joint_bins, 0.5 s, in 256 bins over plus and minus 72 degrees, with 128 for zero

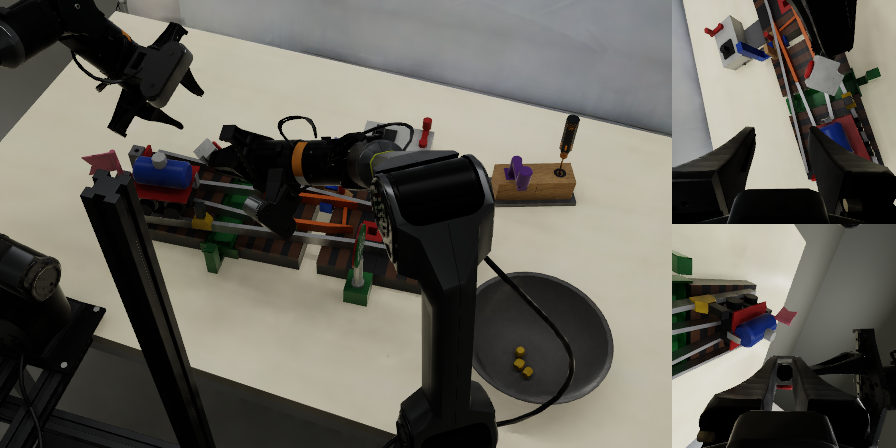R joints 35 104 -57 -80 -48 -59, 233 112 202, -2 93 -38, -34 35 87, 13. L joints -6 72 -58 -25 59 110, 280 193 237, 38 -40 -84, -87 15 -46, 47. Camera -360 -317 960, 57 25 -78, 40 -92 0

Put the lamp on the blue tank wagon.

145 124 135 151 148 135 0 147 147 119 118 131 130 122
